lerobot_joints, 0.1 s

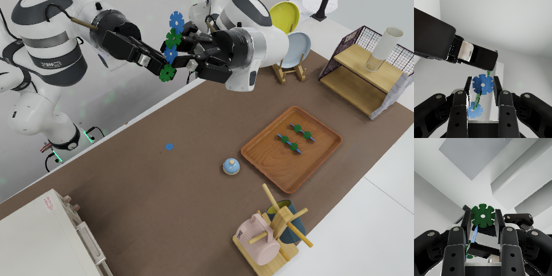R joints 42 -28 -15 -117 -104 154 -129, 558 -204 637, 100 6 5, 0 70 -71, 32. L joints -34 26 -14 -62 -115 128 -88, 566 -184 665, 2 -90 43, 97 -9 -24, 32. Camera 877 -376 957, -42 36 -83, 65 76 -1
{"right_j1.pos": 41.7, "right_j2.pos": -28.0, "right_j3.pos": -14.8, "right_j4.pos": -116.7, "right_j5.pos": -104.0, "right_j6.pos": 154.2, "right_j7.pos": -129.4, "right_grip.pos": 36, "left_j1.pos": -34.0, "left_j2.pos": 25.8, "left_j3.pos": -13.9, "left_j4.pos": -62.4, "left_j5.pos": -114.6, "left_j6.pos": 127.6, "left_j7.pos": -87.8, "left_grip.pos": 37}

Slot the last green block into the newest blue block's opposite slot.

{"right_j1.pos": 41.7, "right_j2.pos": -28.1, "right_j3.pos": -14.8, "right_j4.pos": -116.8, "right_j5.pos": -104.0, "right_j6.pos": 154.2, "right_j7.pos": -129.4, "right_grip.pos": 0, "left_j1.pos": -33.9, "left_j2.pos": 25.9, "left_j3.pos": -14.1, "left_j4.pos": -62.8, "left_j5.pos": -114.9, "left_j6.pos": 127.7, "left_j7.pos": -87.0, "left_grip.pos": 0}
